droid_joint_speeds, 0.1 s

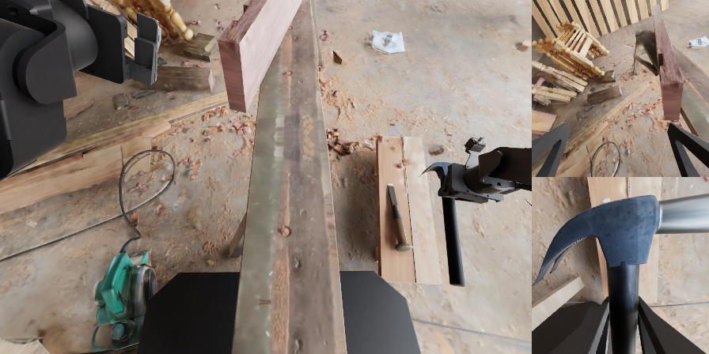R joints -55 65 97 -91 -107 -36 32, 469 -427 -89, 14 -2 -99, -27 -96 -2, 26. L joints 45 -49 -50 137 14 44 -78, 533 213 284, 95 -4 -32, -14 -94 -30, 99. Torso joints 275. Base. Camera 216 27 442, 50 0 -87, -1 -100 0

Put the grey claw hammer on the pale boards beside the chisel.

[0.19, 0.00, 0.03, 0.41, 0.00, 0.17, -0.03, 1.00, 0.00, 0.00, 0.00, 0.00, 0.00, 0.00, 0.00, 0.01, 0.000, 0.000, 0.000, 0.00]
